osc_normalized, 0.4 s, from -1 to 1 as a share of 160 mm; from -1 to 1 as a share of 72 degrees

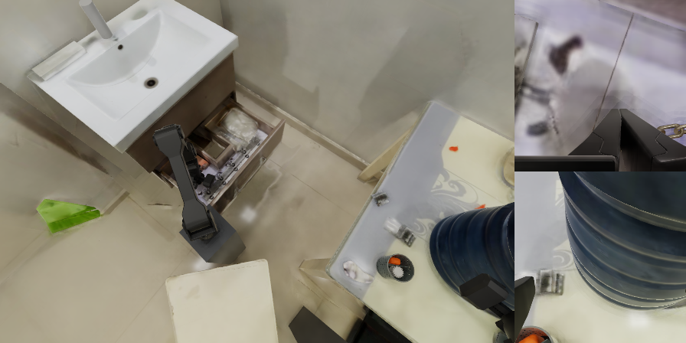R 353 -306 645, 74 2 -67, 2 -100 0, 86. L 109 583 102, -19 -9 -98, -42 91 0, 0. Camera 36 108 1196, 27 26 -93, 69 -73 0

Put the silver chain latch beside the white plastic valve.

[0.000, 0.000, 0.000, 0.000, 0.000, 0.000, -0.99, 0.043, 0.031, 0.032, 0.016, -0.005, 0.066, 1.00]
